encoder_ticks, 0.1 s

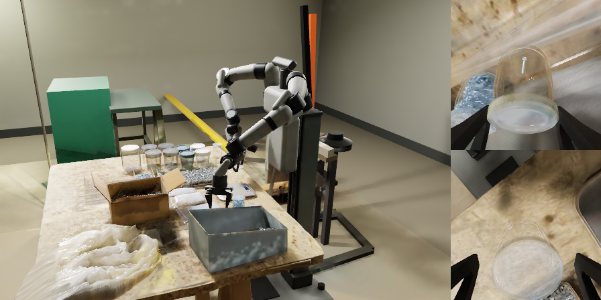R joints -77 44 -105 -127 -10 20 -48, 220 -16 65, -12 17 -98, 59 80 6, 83. L joints -75 54 -90 -71 -21 -5 -51, 474 412 90, 16 30 -94, -89 45 -1, 55. Camera 917 1698 831, -32 -88 -34, -94 34 0
1176,2550,858,599,1936,2272,1504,83,1200,2663,1024,1239,1811,1988,1466,55

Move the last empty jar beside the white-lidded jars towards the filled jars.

1212,2595,877,611,1966,2224,1546,84,1216,2655,1021,1246,1803,2003,1477,45
